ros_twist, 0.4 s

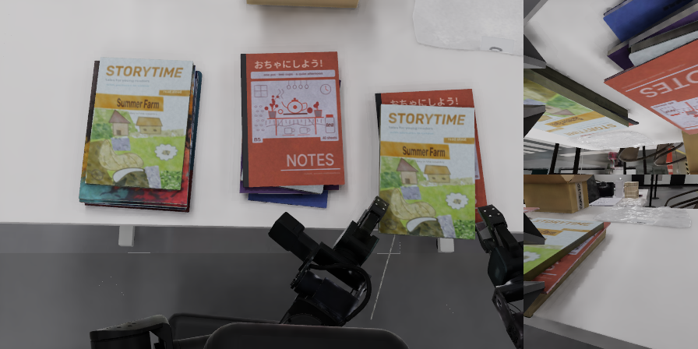R 336 -342 57, 83 26 -49, -47 -16 -87, 36. L 335 -149 53, 75 -43 -50, 42 -27 87, 36. Camera 138 31 1152, 22 2 -98, 9 -100 0

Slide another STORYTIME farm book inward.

right_twist: {linear: {x: -0.052, y: -0.009, z: 0.000}, angular: {x: -0.02, y: 0.01, z: 0.04}}
right_gripper: {position: 0.037}
left_twist: {linear: {x: -0.062, y: -0.009, z: -0.001}, angular: {x: -0.01, y: -0.01, z: 0.04}}
left_gripper: {position: 0.036}
